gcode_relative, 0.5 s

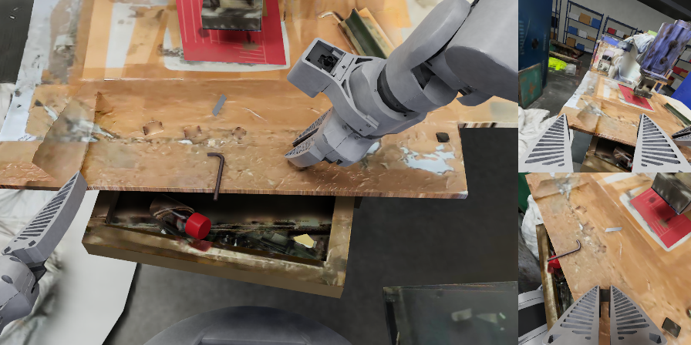R 495 -55 17, 20 39 -90, 89 -45 0, 15. L 355 249 134, 93 -3 -37, 9 -95 31, 119. Camera 43 -23 774, 48 2 -88, 5 -100 0

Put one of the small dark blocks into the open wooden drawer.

T1 G91 G1 X-0.3 Y-0.5 Z20.0 A-0.1 B0.1 C-0.1 S0.0
